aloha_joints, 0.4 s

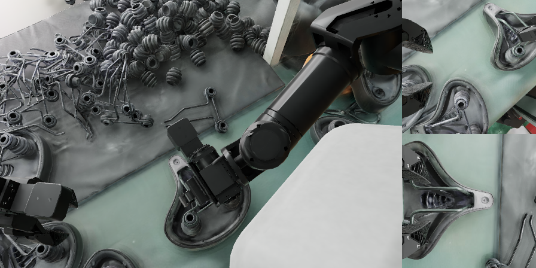R joints -87 -28 115 -127 -148 -14 -74, 305 -13 124, 19 1 -98, 5 -100 0, 62. L joints -100 72 -107 -113 11 0 -79, 370 262 229, -17 -19 -97, -77 64 0, 50. Camera 145 87 873, 35 -22 -91, -52 -85 0
[-1.744, 1.262, -1.866, -1.968, 0.188, -0.007, -1.375, 0.54, -1.512, -0.493, 1.999, -2.221, -2.584, -0.251, -1.283, 0.67]

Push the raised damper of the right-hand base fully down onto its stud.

[-1.744, 1.262, -1.866, -1.968, 0.188, -0.007, -1.375, 0.54, -1.730, -0.824, 2.091, -2.445, -2.502, 0.136, -1.146, 0.72]
